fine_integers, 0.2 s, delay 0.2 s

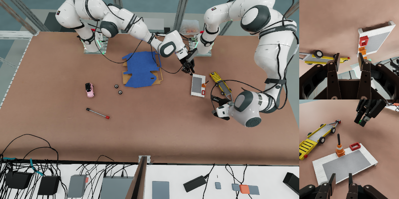R 330 369 114, 49 60 -63, 78 -63 0, 28. L 532 530 94, -64 -3 -77, -25 -94 24, 45. Camera 839 28 932, -32 0 -95, -2 100 1
33048,36874,11370,-22985,-10937,-10938,2829,53198,53027,9409,27806,-4859,-10012,4487

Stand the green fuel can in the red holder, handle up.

33045,36874,11369,-22988,-10939,-10937,2821,54888,55203,9693,27046,-6592,-4857,4621
